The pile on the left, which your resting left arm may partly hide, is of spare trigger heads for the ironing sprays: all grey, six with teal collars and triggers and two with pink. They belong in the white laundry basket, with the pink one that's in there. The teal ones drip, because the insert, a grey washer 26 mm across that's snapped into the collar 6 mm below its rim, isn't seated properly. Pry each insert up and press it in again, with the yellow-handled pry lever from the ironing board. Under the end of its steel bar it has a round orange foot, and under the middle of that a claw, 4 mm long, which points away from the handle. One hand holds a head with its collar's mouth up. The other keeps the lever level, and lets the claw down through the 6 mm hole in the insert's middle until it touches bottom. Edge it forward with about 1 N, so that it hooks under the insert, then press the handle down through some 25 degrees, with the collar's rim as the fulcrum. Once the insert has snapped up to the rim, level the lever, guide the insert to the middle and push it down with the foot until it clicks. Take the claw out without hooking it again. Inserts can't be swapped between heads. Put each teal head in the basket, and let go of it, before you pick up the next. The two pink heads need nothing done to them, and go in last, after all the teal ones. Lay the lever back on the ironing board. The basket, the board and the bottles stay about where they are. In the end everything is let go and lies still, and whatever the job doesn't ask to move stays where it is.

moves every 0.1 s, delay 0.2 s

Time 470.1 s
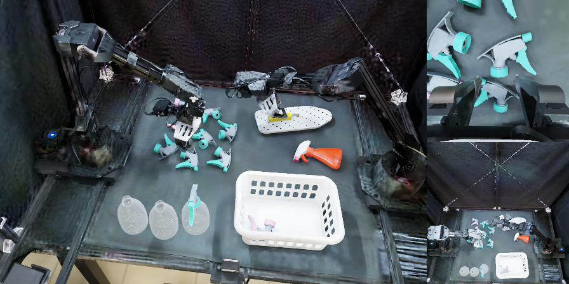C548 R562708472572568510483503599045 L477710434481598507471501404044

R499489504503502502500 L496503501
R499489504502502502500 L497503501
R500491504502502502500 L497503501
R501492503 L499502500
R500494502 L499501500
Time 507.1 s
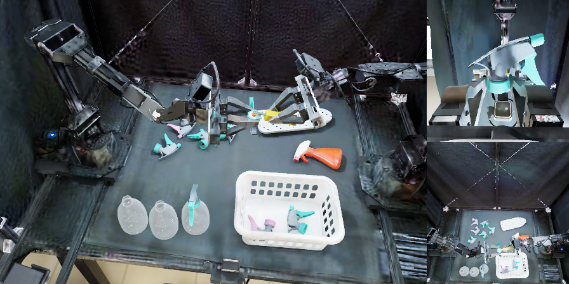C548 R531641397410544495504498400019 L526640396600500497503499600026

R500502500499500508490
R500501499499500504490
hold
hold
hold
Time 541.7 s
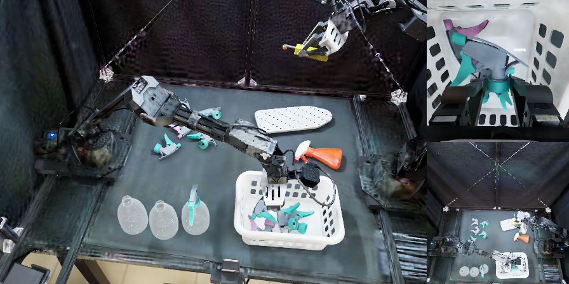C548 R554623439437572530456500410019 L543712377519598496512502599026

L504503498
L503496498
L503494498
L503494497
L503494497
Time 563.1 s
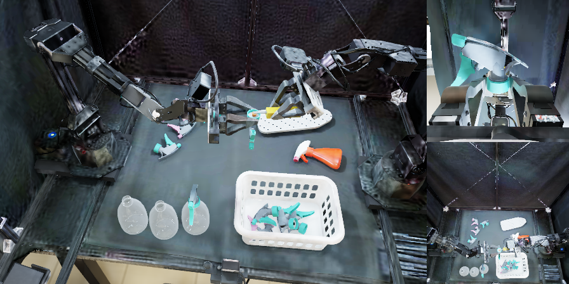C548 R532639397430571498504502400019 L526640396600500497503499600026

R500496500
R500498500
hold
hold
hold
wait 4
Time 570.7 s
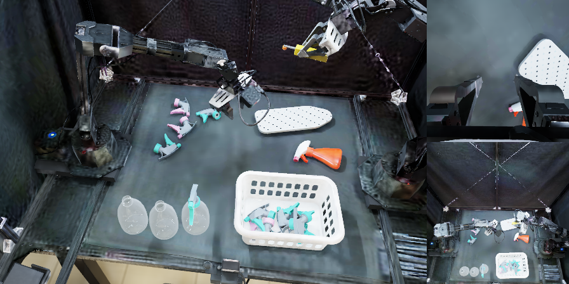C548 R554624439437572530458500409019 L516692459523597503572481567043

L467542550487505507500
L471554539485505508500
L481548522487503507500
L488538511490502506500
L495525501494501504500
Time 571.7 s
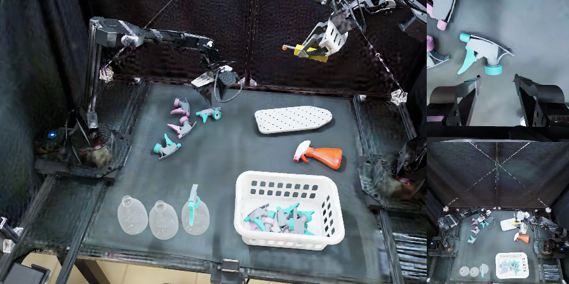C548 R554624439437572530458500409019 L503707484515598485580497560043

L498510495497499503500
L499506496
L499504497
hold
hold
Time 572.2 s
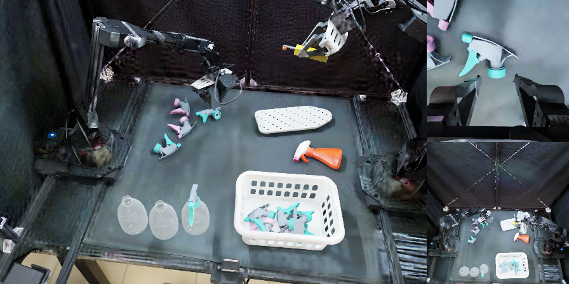C548 R554624439437572530458500409019 L502710483513598482580501561043

hold
L501505498
L502508498
L503518496
L504527494
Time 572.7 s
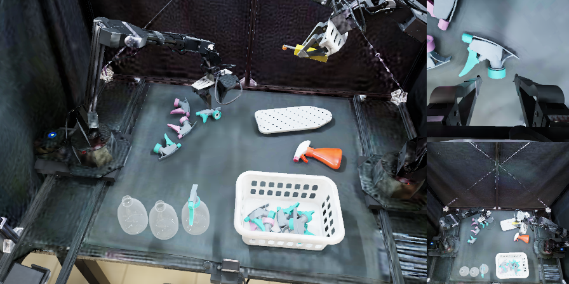C548 R554624439437572530458500409019 L502712483512598482579501561043

L503528492
L502524492
L500516494
L499511495
L499506496
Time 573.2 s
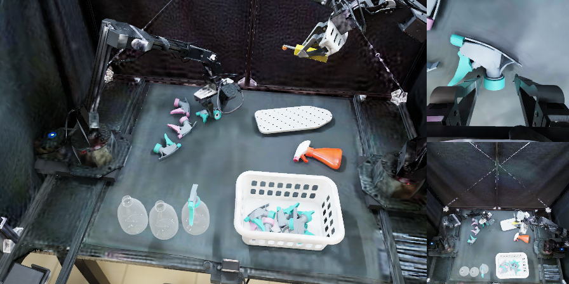C548 R554624439437572530458500409019 L504720482513598482578501562043

L499504497
L499502497
L499501497
L499502497
L499501498
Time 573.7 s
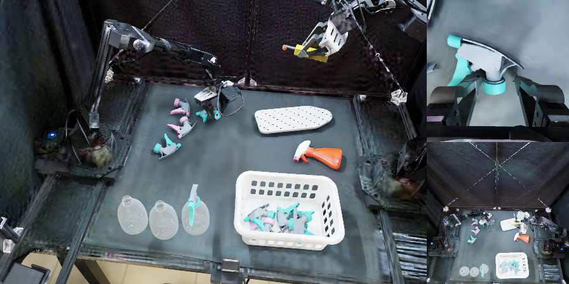C548 R554624439437572530458500409019 L504722482513598482579501562043

hold
hold
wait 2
L500500500500500499460
L500500500500500499460
L500499501500500500470
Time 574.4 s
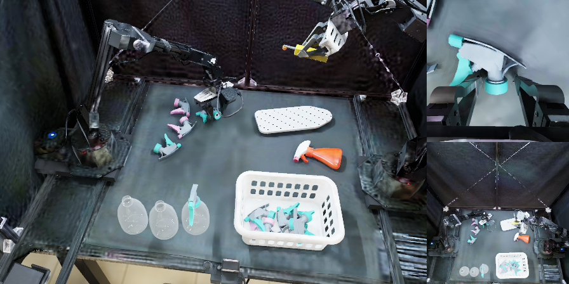C548 R554624439437572530458500409019 L504723481512598482579501561030

L500499501500500500475
L500499501500500500475
L501499501500500499475
L500496502
L499493501
L498478504
L496463507
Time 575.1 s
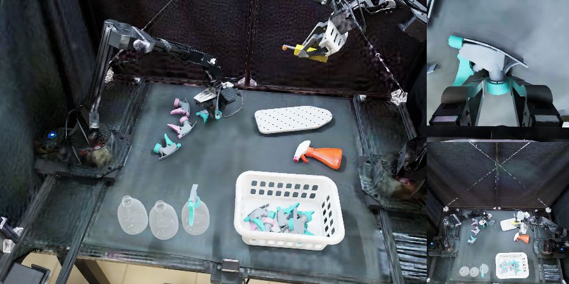C548 R554624439437572530458500409019 L504723481512597481580501560026

L501440497503495492490
L505426487505490485490
L512430465506486476490
L517441447505485471490
L520449436502485468490
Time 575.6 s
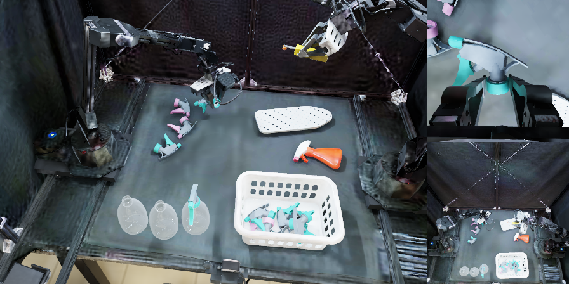C548 R554624439437572530458500409019 L503701476527595486573489567026

L520450435500485466490
R496501494500498499490 L519451437496486466490
R493501488500495499490 L519451437493488467490
R483504472500488498490 L518452437489489468490
R475505457499482498490 L518451437486490469490
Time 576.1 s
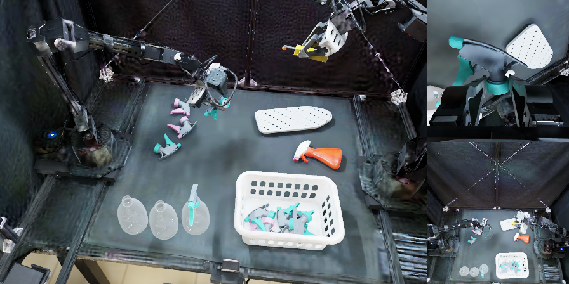C548 R553624438437572529458500409019 L511681450568573495548461579026

R467507442500477497490 L518451437483491471490
R463506435500475497490 L518452438481491472490
R463507434500475497490 L518452438478492474490
R465506436500477498490 L518451437478493474490
R475507450500484499490 L518455440478494477490
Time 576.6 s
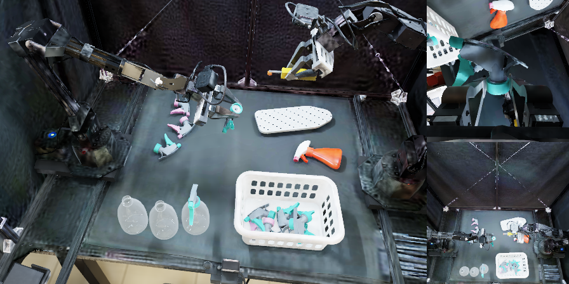C548 R540629415436576508490501401019 L519657419595531493517471594026

R483507461500491501490 L518456444478493479490
R490506476500496501490 L515466459483494484490
R495507484 L511476471488496489490
R498508491 L508486487493497494490
R500506494 L505493494497499497490
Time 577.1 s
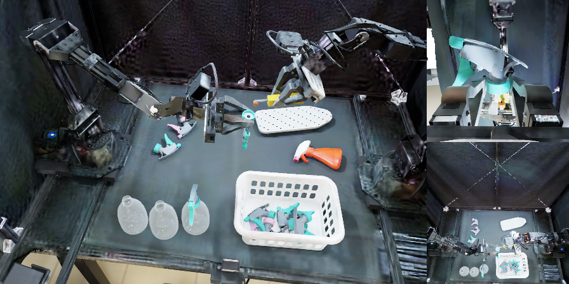C548 R533633400436577498504501400019 L525642397600503496505496600026

R500503496 L504495498
R500500497 L503496497
R500499497 L503497497
R501498497 L503496497
R500499497 L503498498
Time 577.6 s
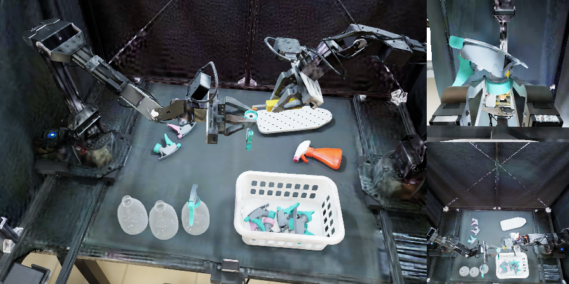C548 R532635399436577499504502400019 L525641397600502497503499600026

R500499498 L501498498
hold
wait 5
R499502497
R497505494
R498507495
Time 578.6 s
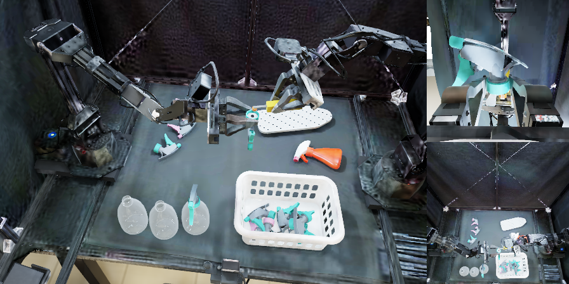C548 R532635398436577498504501400019 L526640396600501497503499600026

R498508497
R499507500
R499506501
R499505500
R499503500
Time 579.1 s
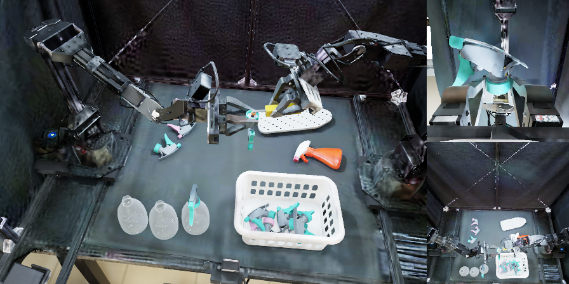C548 R532637397436577498504501400019 L526640396600501497503499600026

R500503500
R500503500
R499502501
hold
hold
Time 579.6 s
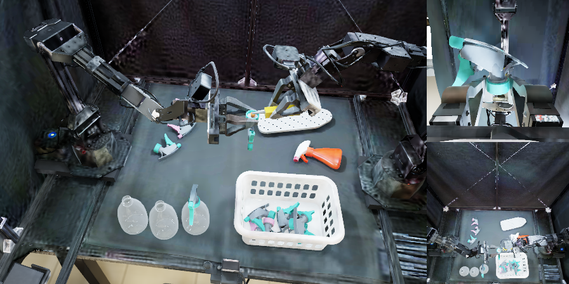C548 R531638397436577498504501400019 L526640396600501497503499600026

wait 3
R499502500
R499503500
R499502501
R499502501
R499501500500500501490
R499503500500500502490
R499503499500500504490
R499503500500500505490
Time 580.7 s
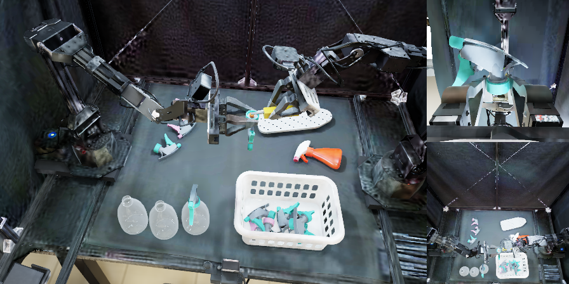C548 R531638397435576498504501400019 L526640396600501497503499600026

R499504500500500508490
R499505501499501512490
R499505501499501514490
R499505501499501514490
R499504501499501514490
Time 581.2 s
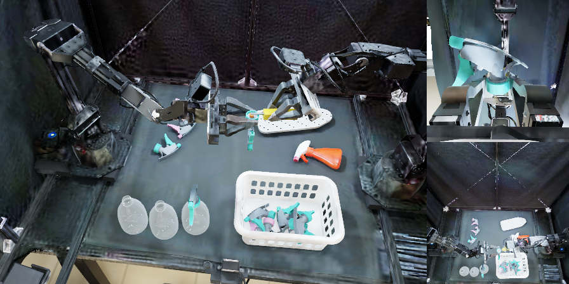C548 R531640396425566497504501400019 L526640396600501496504499600026

R499505501499501514490
R499504501500500514490
R499504501500501513490
R499503501499501512490
R499503501500500510490
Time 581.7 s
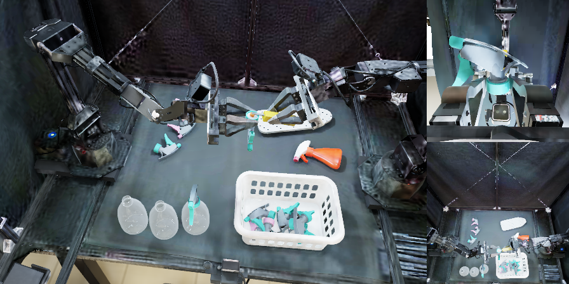C548 R530641396413550497503500400019 L526640396600501496504499600026

R500503501500500508490
R501504502500501507490
R501503502500501505490
R500502501
R500502501
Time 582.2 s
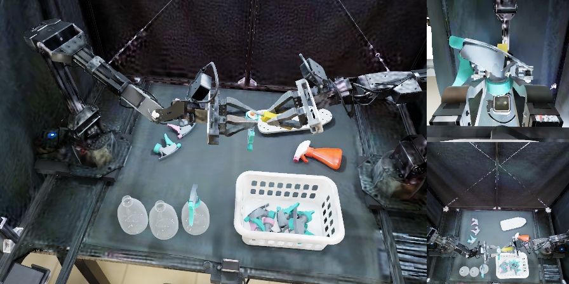C548 R530642396407537498502500400019 L526640396600501496504499600026

hold
R500502501
R500502501
R500502501
R501501501
R500502501
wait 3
R502499501500500492490
R503495501501500484490
R503492500501499479490
R503491500500499478490
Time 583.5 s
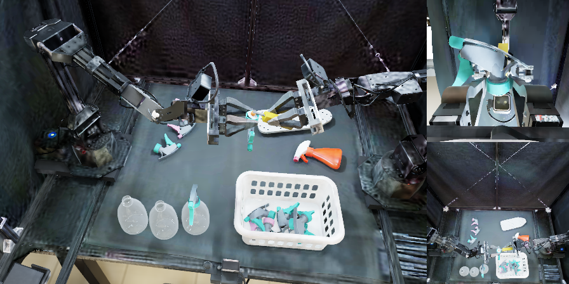C548 R531642397410543498503501400019 L526640396600501496504499600026

R502490500500499479490
R501490500501500480490
R500492500501500486490
R500494500501499491490
R500497499501499496490
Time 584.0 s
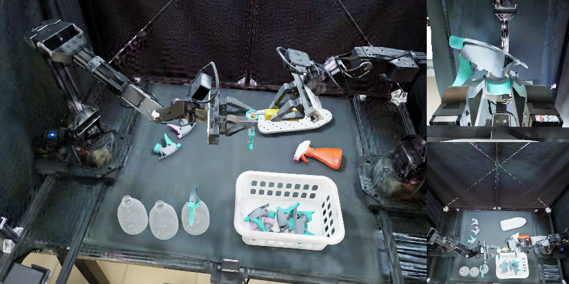C548 R532640397426567498503500400019 L526640396600501497503499600026

R500499499
R500500499
R501500499
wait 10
R500499499
R500498499
R500498498
R500497498
R499495498500500501490
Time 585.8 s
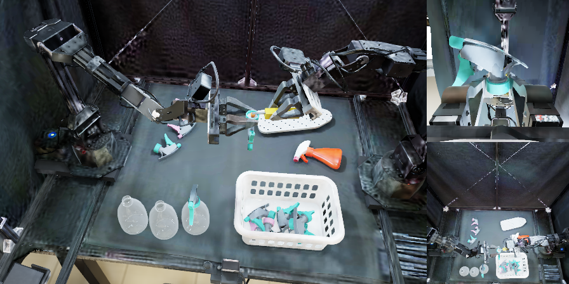C548 R532639397430571498504501400019 L526640396600501497503499600026

R499494498
R498492498499500502490
R498490498
R498491499
R498491498
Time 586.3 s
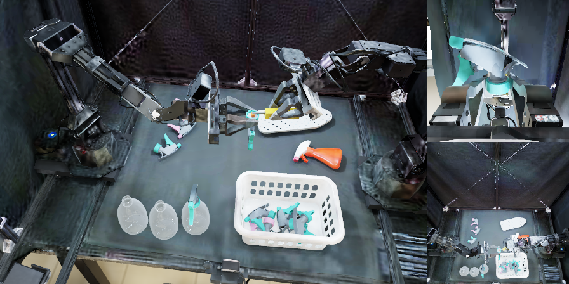C548 R532639397430571499504502400019 L526640396600501497503499600026

R498491498
R498490498
R498492498
R498492498
R498492498
R498491498
R498493499
R499495500
R499496500
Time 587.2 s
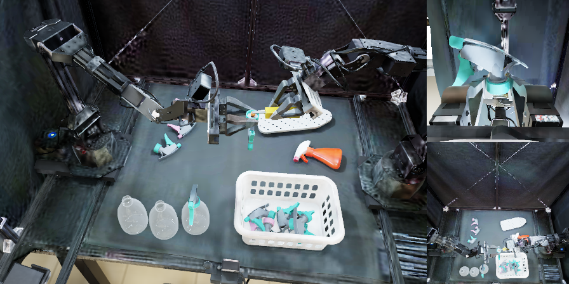C548 R531638397429571498504501400019 L526640396600500497503499600026

R499497500
hold
hold
hold
hold
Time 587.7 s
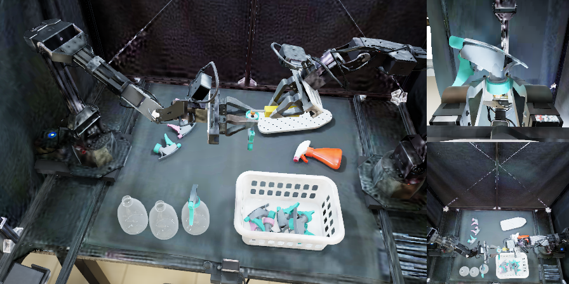C548 R531637397429570498504501400019 L526640396600501497503499600026

R500492500
R500486500
R506476510500502499490 L501504498499503502490
R511470520500505499490 L502509495498506504490
R522479543500512498490 L504520489496512512490
R531487561500518498490 L505530487494517518490
R537494572499522497490 L507538483494519526490
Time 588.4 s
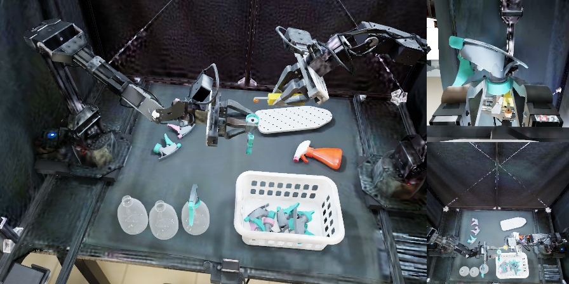C548 R534627402429570501499501400019 L526643392599506488512502599026

R538498573498524496490 L508541480496519531490
R536502566498523495490 L508539478498515530490
R523505541499514496490 L506531486500508524490
R521505536499513497490 L506535487504507527490
R517504528498510498490 L508542486511505532490
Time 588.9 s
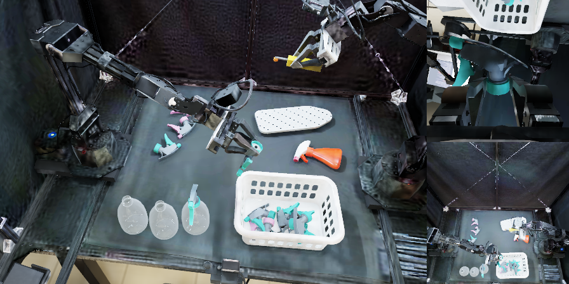C548 R549623430434572523467500406019 L528659382582542462532521593026

R516504528498510497490 L510547483513503536490
R509505517499506497490 L511554482517498534490
R504504507 L510560480520495530490
R500503503 L512567482520493522490
R500503502 L514570486518492516490
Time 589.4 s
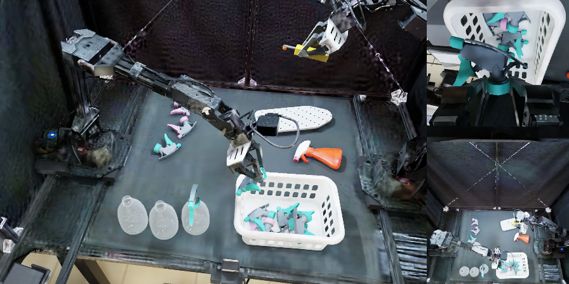C548 R554623438438573528458499409019 L531681375550583474521517596026

R500504502 L515564493512494509490
R500505502 L514556496508496504490
R500504502 L511540498504497501490
R499503501 L509525497
R500502501 L506512498
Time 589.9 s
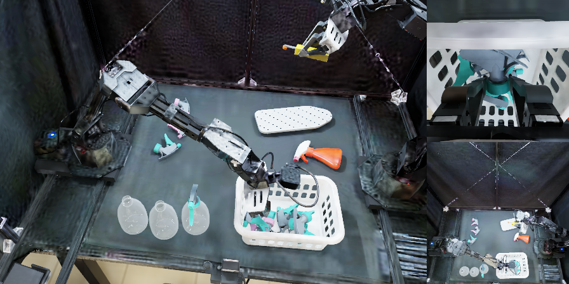C548 R554623438438573529458500409019 L536709372536593495511501599026

L504504497
L503500498
L502499498
L502497498
L503497499
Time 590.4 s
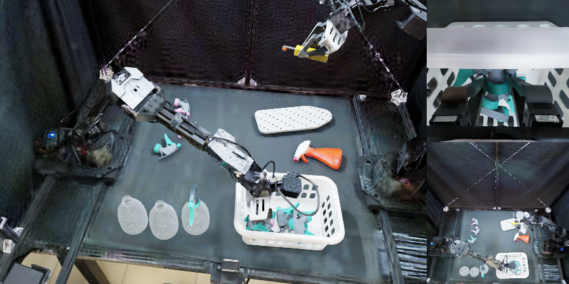C548 R554624438439574528457500409019 L537713372537593495511500599026

L502497499
L502497499
L502498500
L501498499
hold
hold
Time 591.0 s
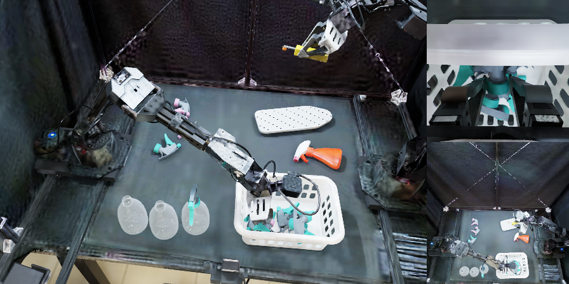C548 R554624438439574529457500410019 L538712371537593495511501599026

hold
L499500499501500501519
L500499499501500501519
L500500500500500500516
L499502500
L499502500
L498502502
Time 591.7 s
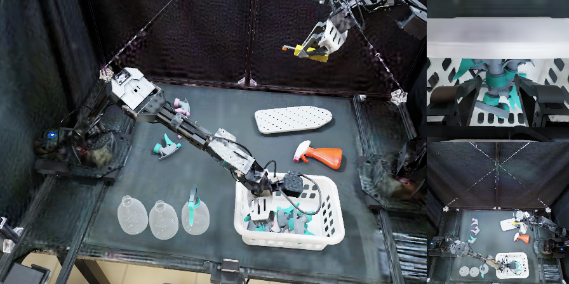C548 R554624438439574529457500410019 L538712371538592495511501599043

L498502501
L496493501500498501500
L495485501500497501500
L491462500498494501500
L489439499496491499500
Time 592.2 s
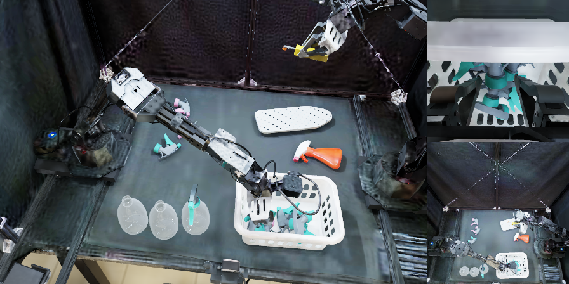C548 R554624438439574529457500410019 L538712371537593496509501600043

L480427507493482500500
L471427515491474501500
L460451529491467504500
L452475539491462507500
L450494545492460508500
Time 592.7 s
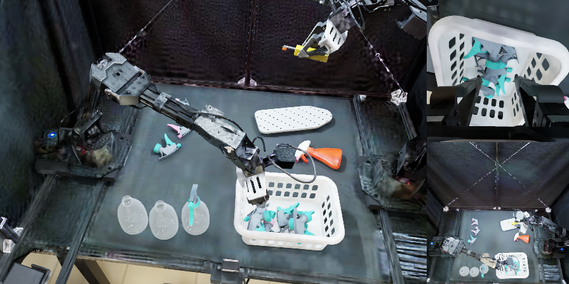C548 R554624438439574529457500410019 L526689376533594498477510597043

L451502550493458508500
L452505552494457507500
L451506550494457506500
L451508549495457505500
L451509548496457505500
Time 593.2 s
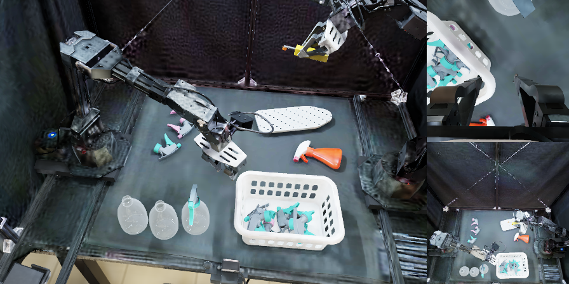C548 R554624438439574529457500410019 L506689392522597504426514566043

L452510548496456504500
L452509547496455504500
L452510547497455503500
L451511546497454503500
L452513544498454502500
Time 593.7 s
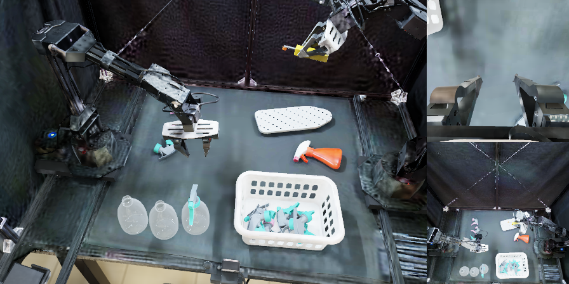C548 R554624438439574529457500410019 L485692411513599508401513502043

L452514543498453502500
L454521541499453505500
L454526540500453508500
L459535534501458513500
L462540529501462518500
